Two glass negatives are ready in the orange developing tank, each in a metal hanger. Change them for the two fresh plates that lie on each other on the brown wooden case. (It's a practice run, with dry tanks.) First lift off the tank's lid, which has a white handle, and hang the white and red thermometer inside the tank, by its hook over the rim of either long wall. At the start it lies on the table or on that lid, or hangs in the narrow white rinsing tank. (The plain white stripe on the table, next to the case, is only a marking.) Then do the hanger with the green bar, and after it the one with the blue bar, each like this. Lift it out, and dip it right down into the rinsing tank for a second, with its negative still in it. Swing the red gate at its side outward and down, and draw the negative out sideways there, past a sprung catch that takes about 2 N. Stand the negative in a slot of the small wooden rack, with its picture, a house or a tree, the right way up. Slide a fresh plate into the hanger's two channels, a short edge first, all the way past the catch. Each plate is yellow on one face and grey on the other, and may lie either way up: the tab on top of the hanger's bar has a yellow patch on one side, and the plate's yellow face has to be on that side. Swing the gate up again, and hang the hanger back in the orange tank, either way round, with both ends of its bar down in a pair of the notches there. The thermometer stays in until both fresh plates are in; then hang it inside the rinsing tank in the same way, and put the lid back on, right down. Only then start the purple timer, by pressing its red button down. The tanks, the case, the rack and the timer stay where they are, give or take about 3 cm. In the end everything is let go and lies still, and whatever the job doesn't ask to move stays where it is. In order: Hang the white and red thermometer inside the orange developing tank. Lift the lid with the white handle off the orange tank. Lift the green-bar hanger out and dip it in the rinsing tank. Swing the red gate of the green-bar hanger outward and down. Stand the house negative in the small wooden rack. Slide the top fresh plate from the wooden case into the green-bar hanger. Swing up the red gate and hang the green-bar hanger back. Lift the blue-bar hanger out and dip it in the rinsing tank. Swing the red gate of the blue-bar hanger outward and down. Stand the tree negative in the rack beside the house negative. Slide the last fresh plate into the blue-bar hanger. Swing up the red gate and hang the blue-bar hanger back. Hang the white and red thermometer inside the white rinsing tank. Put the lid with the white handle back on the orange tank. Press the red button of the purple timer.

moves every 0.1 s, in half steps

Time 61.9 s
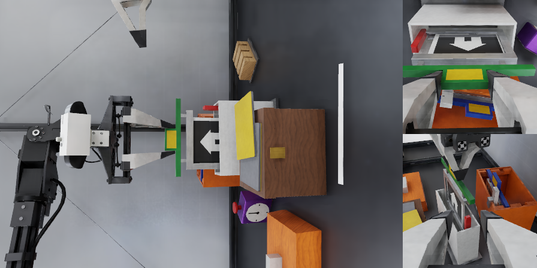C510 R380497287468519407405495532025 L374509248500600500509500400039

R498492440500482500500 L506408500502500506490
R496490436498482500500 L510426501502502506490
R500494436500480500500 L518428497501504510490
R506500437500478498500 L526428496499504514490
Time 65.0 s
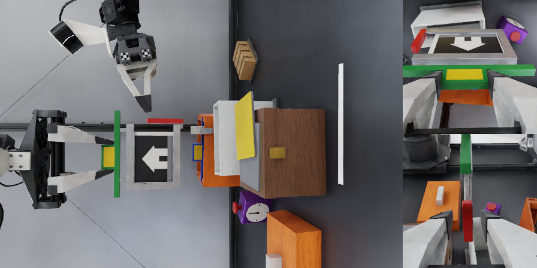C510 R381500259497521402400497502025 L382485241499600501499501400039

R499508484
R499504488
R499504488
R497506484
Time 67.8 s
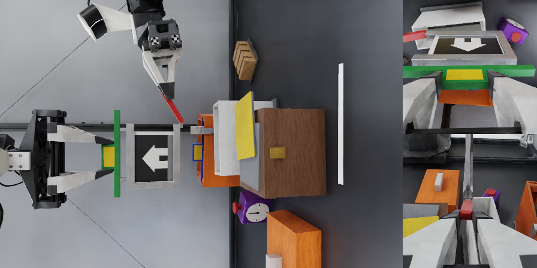C510 R381509265498518402400494501010 L382485241500600501498500400040

R499536514
R501532510
R500528506
R500526504 L504500502
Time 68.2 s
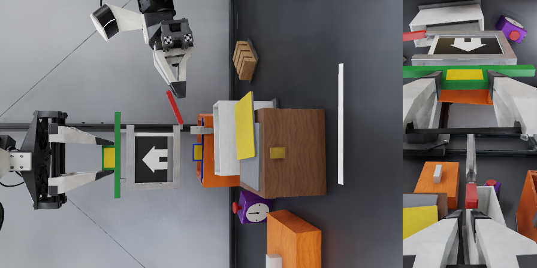C510 R381514266498519402400494501007 L381485241499600500499500400040

R502524504 L504500502
R500500500500500500500 L504500502
R500500500 L504498502
hold
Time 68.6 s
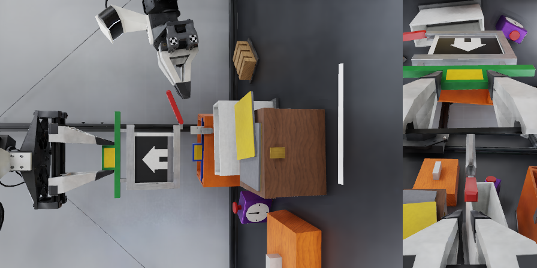C510 R381515266498520402400494501007 L381485241499600500499500400040

R498496500
R500496500
R496476528
R494456557500502500500
R493432547
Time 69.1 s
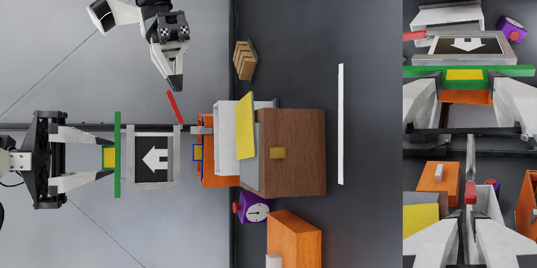C510 R380511270498519402400494501007 L382485241499600500499500400040

R496424522
R507454481
R503480458
R505498462
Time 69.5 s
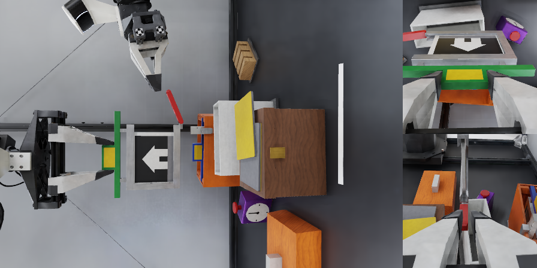C510 R380504268497520402400493502007 L382485241499600500499500400040

R502518478
R499528492
R498532498
R502522500
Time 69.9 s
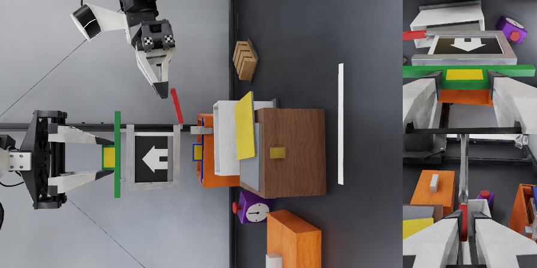C510 R379506266497519402400492502007 L382485241499600500499500400040

R504524502
R504526504
R504528504
R504528504
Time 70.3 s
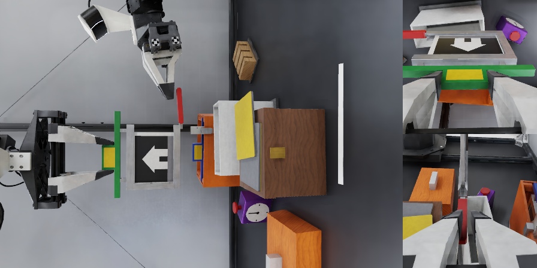C510 R379509265497519402400492502007 L382485241499600500499500400040

R504528506
R504526506
R504522506
R504516506
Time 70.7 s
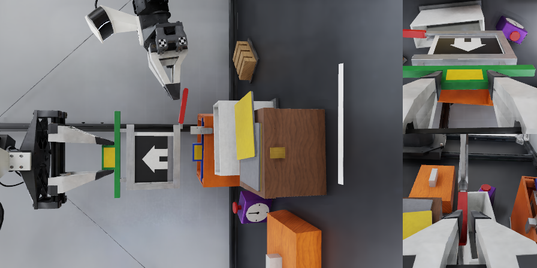C510 R379511265497519402400492502007 L382485241499600500499500400040

R504512506
R504512506
R504512506
R504510506
R502508504
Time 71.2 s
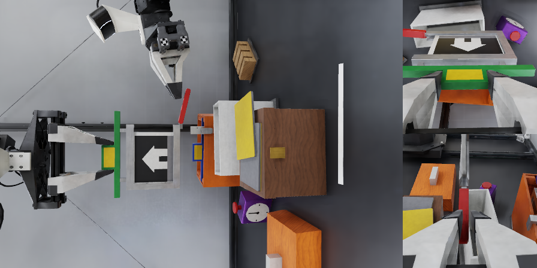C510 R379512266497519402400493502007 L382485241499600500499500400040

R502504504
hold
hold
hold
R503468482500502500517
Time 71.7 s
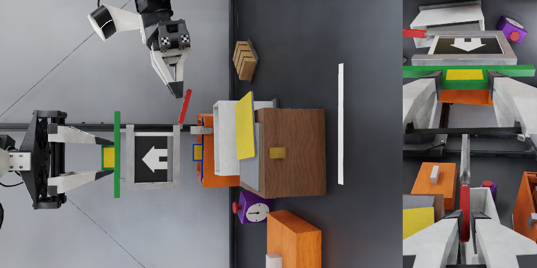C510 R379512266496520402400494503010 L382485241499600500499500400040

R505436464502502498517
R508424441500500500511
R508428435496498504500
R504442442494498504500
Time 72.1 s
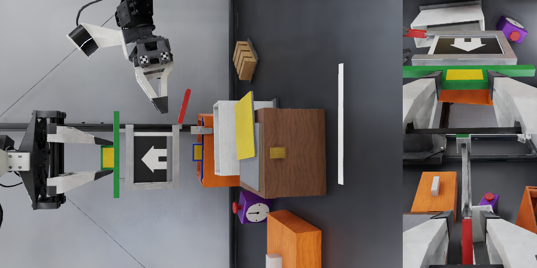C510 R380505258496522403400496503024 L382484241499600501499501400040

R501456460494500504500
R499474464
R499480464
R499480464
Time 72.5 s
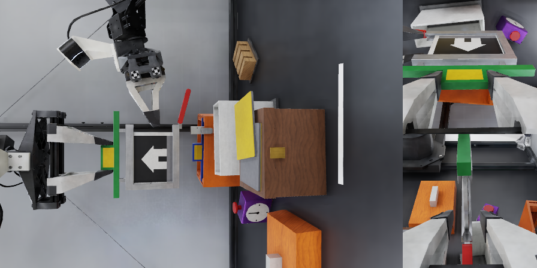C510 R380503253495522403400495504024 L382484241499600501499501400040

R502482470
R500480472
R498482474
R500482474
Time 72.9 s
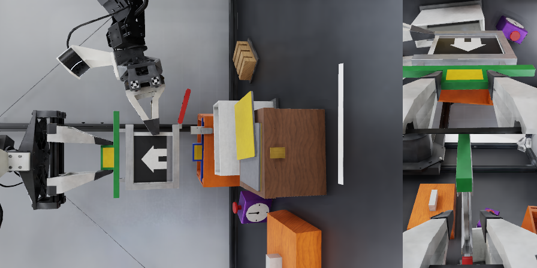C510 R380503250495522403400495504024 L382484241499600501499501400040

R502480472
R502482474
R503480480
R501480486
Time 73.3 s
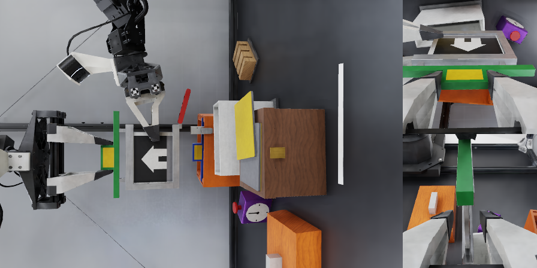C510 R380503248495522403400495504024 L382484241499600501499501400040

R499482488
R499482488
R501482490
R501482492
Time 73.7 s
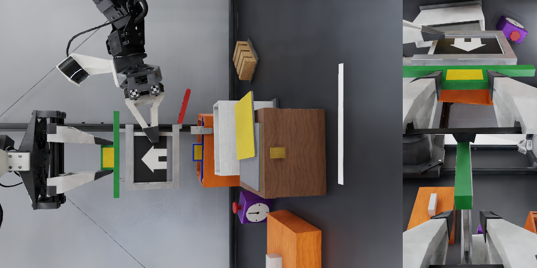C510 R380502247495522402400495504024 L382484241499600501499501400040

R502484494
R502488496
R500492496
R500494498
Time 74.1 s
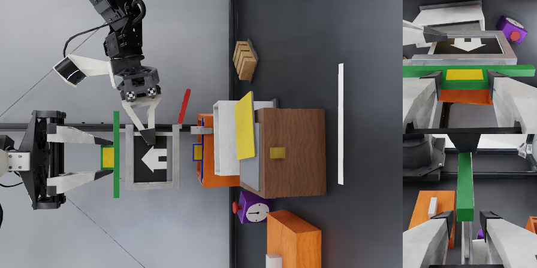C510 R380501246495521402400495504024 L382484241499600501499501400040

R500496500
hold
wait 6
R502498500500498500476
R500500500500500500476
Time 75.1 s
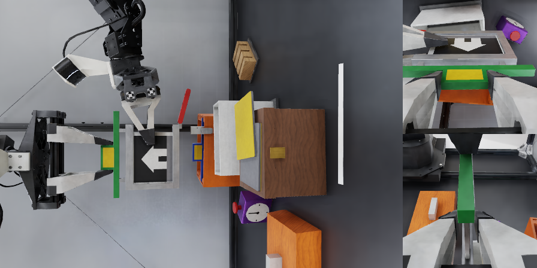C510 R380501246496521402400494503008 L382484241499600501499501400040

R500500500500500500489
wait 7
R499500512
R500500524
R499500548
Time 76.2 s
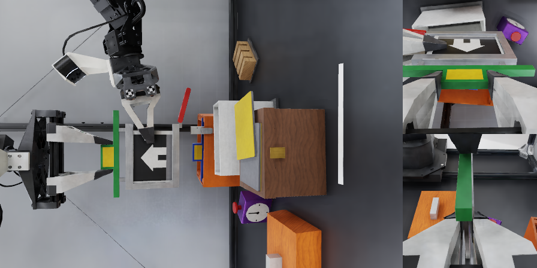C510 R381501248496520402400495503004 L382484241500600501498501400040

R499502566
R495502579 L498500496
R498502584 L496500496
R500502586
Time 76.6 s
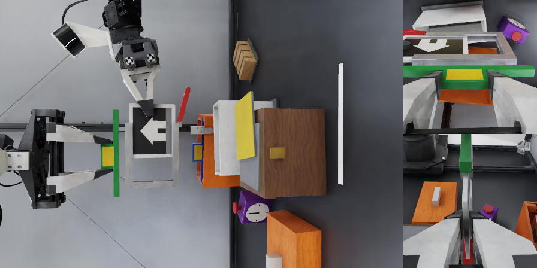C510 R381500260496520402400494502004 L382484241499600501499501400040

R500504588
R498504590
R498506592
R496510584
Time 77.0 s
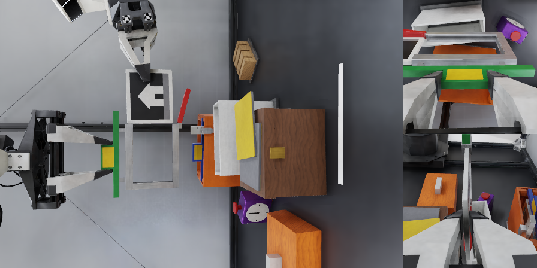C510 R380499274496519402400493503004 L382484241499600501499501400040

R477522574502518496497
R461538567504534494498
R465538547504530494498
R458542537504532494498
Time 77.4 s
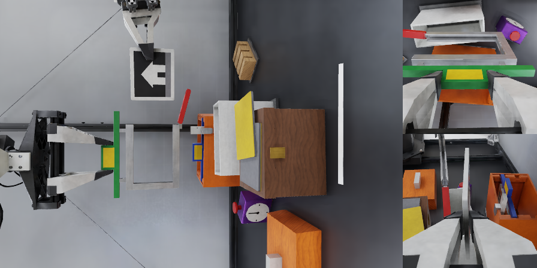C510 R375500283482518403402493517004 L382484241499600501499501400040

R448546536504540494498
R437552539503548492498
R435556539503550490498
R436560537505550488498
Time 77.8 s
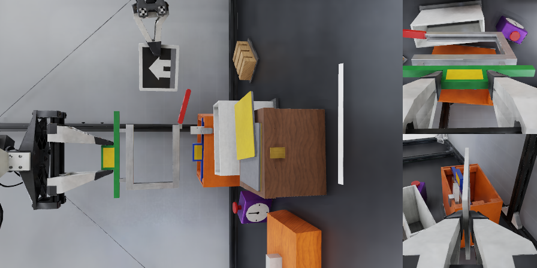C510 R363504289456516412410493544004 L382484241499600501499501400040

R442562536505548488498
R444568536503548488498
R444570536503548488498
R458584529503538490498
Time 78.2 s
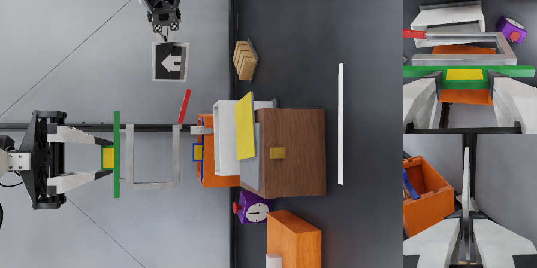C510 R352511295433517428426496568004 L382484241499600501499501400040

R472600524503528490498
R481600519504520494498
R493576515506510494498
R505566510506504496498
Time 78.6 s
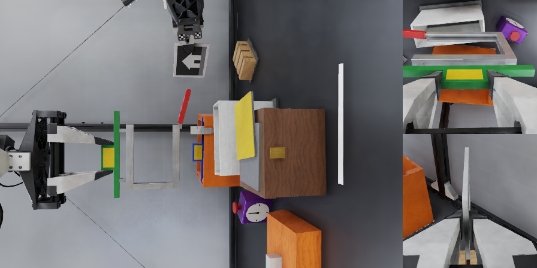C510 R347522297425518436435498576004 L382484241499600501499501400040

R510566505506500496498
R512564503506498498498
R512558505506496496498
R512550505506496496498
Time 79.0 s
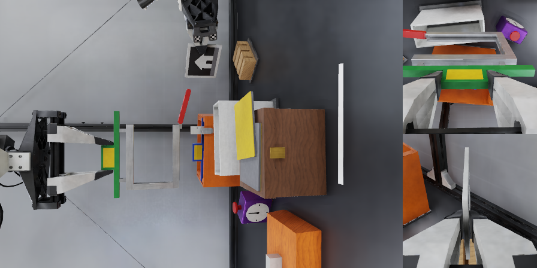C510 R347529297425518437435497576004 L382484241499600501499501400040

R513544507504498496498
R511540507504498496498
R510538505504498496498
R512538505504498494498
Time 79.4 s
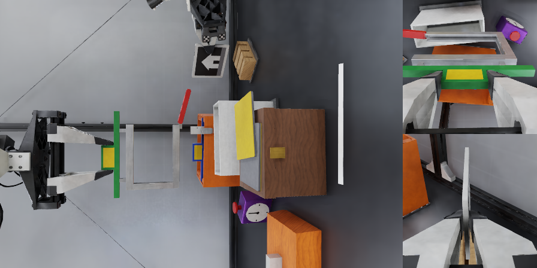C510 R347533297425518437435497576004 L382484241499600501499501400040

R510536505504498494498
R510528503
R510522503
R510520503
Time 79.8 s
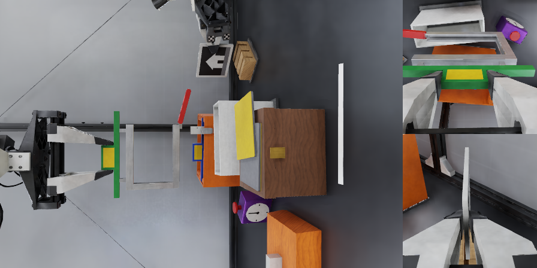C510 R347535297425519437436497576004 L382484241499600501499501400040

R510518503
R510518503
R510518503
R508514503
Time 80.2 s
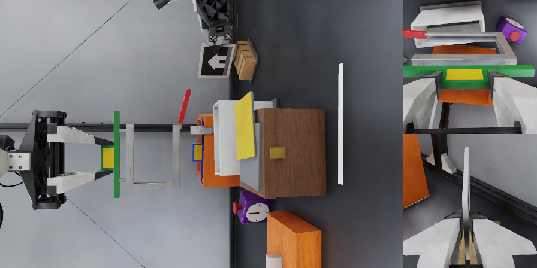C510 R348536297425520437435497576004 L382484241499600501499501400040

R506512506
R506506504
R504504504
R502502504
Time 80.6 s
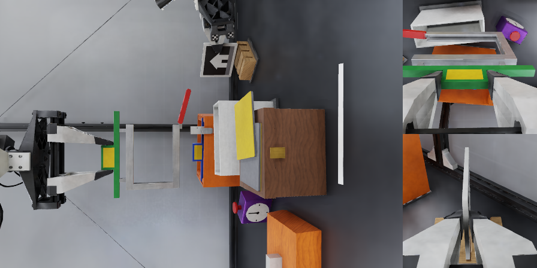C510 R348537297426521436435497576004 L382484241499600501499501400040

hold
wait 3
R500506500498500502498
R498512500
R498512500
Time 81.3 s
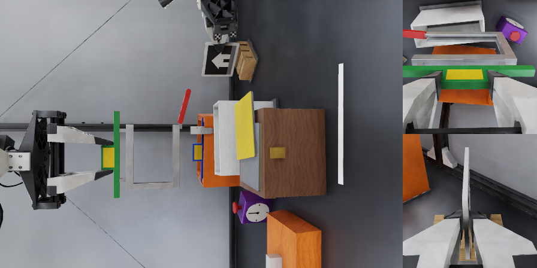C510 R349539298426520436435497576004 L382484241499600501499501400040

R498510498496498500498
R496512498
R494508500
R492510501
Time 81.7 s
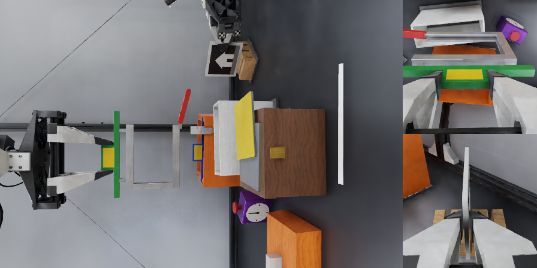C510 R349541298426519435434498575004 L382484241499600501499501400040

R494512498
R492508499
R494510498
R494510496
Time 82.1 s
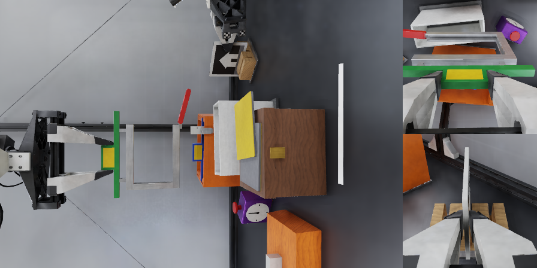C510 R349543298427520435434498575004 L382484241499600501499501400040

R492508497
R494508498
R492510499
R492508497
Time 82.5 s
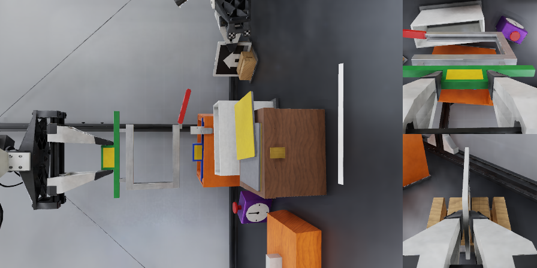C510 R349545298426520435434498575004 L382484241499600501499501400039

R492502499
R494502498
R496500498
R496502498
R494500498
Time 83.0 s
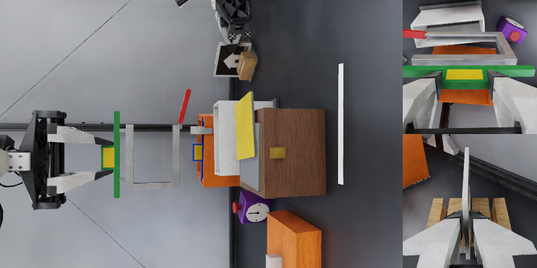C510 R349545298426519435434498575004 L382484241499600501499501400040

R496502500
hold
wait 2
R498502502500500502520
R498502502500500502520
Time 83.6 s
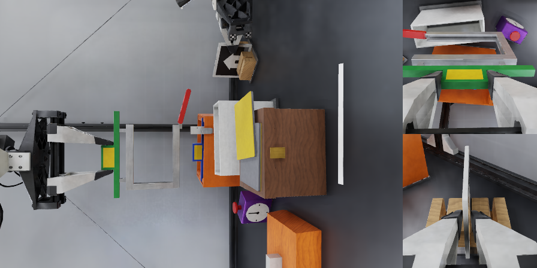C510 R348546298426519435434498575014 L382484241499600501499501400040

R498498500498500502514
R500494498
R502496498
hold
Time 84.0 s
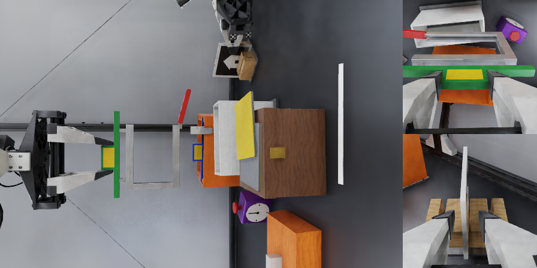C510 R348545298426518435434498575022 L382484241499600501499501400040

hold
R523492516500498498500
R549486535498498494500
R561478544497498492500
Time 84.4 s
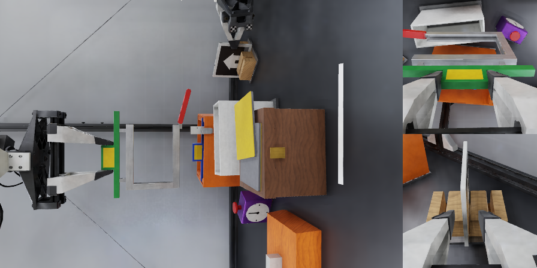C510 R351545300426519435434499575022 L382484241499600501499501400040

R560474520489494483500
R558476494484488471500
R555478478480484465500
R552480474481482463500
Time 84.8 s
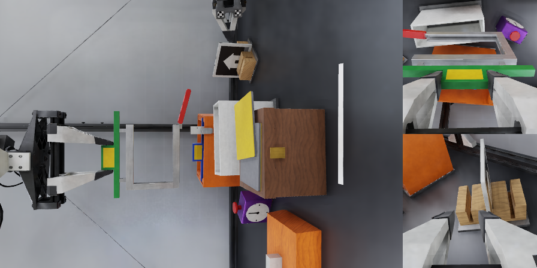C510 R360541301434523429431520570022 L382484241499600501499501400040

R550482472481482463500
R550482472481482463500
R550482472481484463500
R550482470481482463500
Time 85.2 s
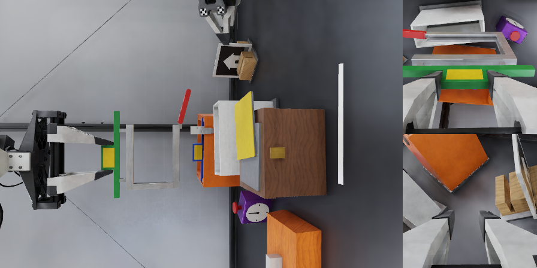C510 R367538295447527420433545560022 L382484241499600501499501400040

R550484470481482463500
R548484471481482463500
R548482471482482465500
R546480471480482465500
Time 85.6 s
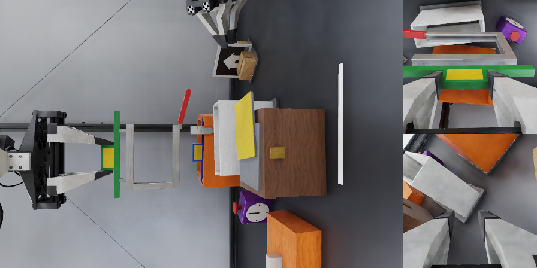C510 R375536291461528412443567547022 L382484241499600501499501400040

R546478467480482467500
R544474465478484467500
R546474463478482467500
R544474465478482467500
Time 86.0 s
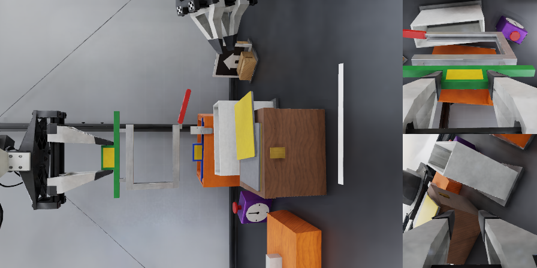C510 R382533286473524407455583534022 L382484241499600501499501400040

R544474465478482467500
R546480467480482465500
R546482467480482465500
R546482467480482467500
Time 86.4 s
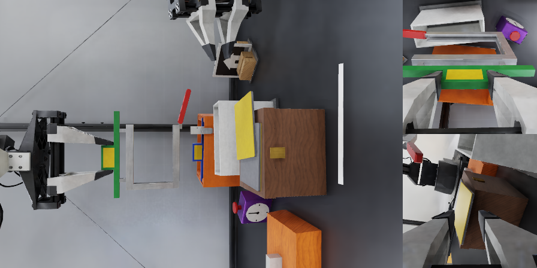C510 R390529280488514402476596516022 L382484241499600501499501400040

R544488465480484465500
R545492461480484465500
R533506462484488477500
R522518464491492489500
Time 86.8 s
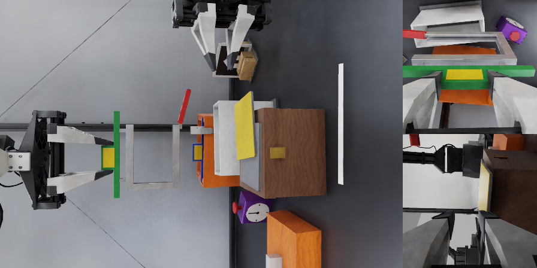C510 R396528274498505400493600505022 L382484241499600501499501400040

R510524471496496494500
R508522475
R507518481
R507514483498498498500
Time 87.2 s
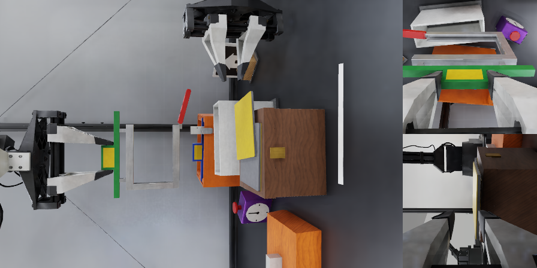C510 R397532270499503400496600503022 L382484241499600501499501400040

R507512483
R507514485
R507512485
R507510487498498500500
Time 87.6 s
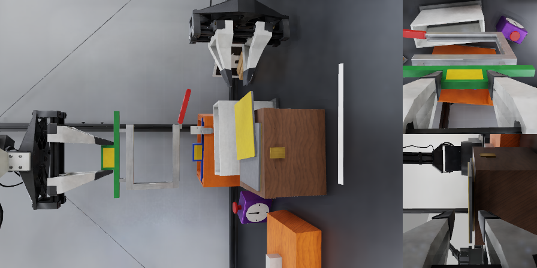C510 R397534268499502400497600502022 L382484241499600501499501400040

R505506492
R506502494
R506500496
R504500496
R504502498
R504500498
R504502498
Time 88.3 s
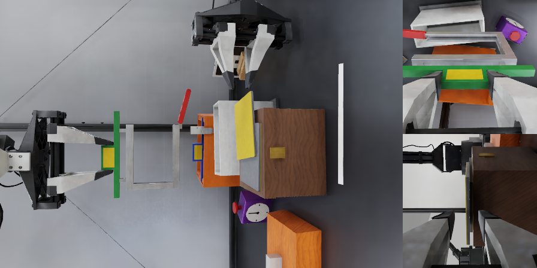C510 R397534268500502400497600502022 L382484241499600501499501400040

hold
hold
hold
hold
R502498496
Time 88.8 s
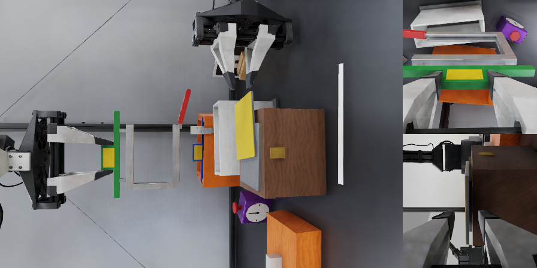C510 R398534267500501400497600501022 L382484241499600501499501400040

R503500490
R503500484502500500500
R503502484
R500500478
